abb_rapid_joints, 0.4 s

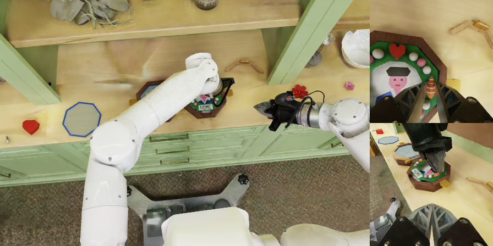R joints -58 -2 38 -99 60 10 40, 451 -258 309, 46 63 -62, 81 -59 0, 0. L joints 7 -92 7 -50 -157 29 53, 560 -138 251, 26 -27 -93, 3 -96 29, 12. Camera 89 35 1233, 34 -4 -94, -11 -99 0
T_ROB_R: MoveAbsJ [-58.3,-2.5,37.6,-99.4,60.0,9.8,40.4], vmax, fine, tool0;
T_ROB_R: g_MoveTo 0.0;
T_ROB_L: MoveAbsJ [7.0,-91.9,6.8,-49.8,-157.3,28.7,53.3], vmax, fine, tool0;
T_ROB_L: g_MoveTo 11.8;

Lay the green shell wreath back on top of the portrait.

T_ROB_L: MoveAbsJ [8.1,-92.5,7.4,-48.6,-156.3,28.7,51.9], vmax, fine, tool0;
T_ROB_L: g_MoveTo 0.0;
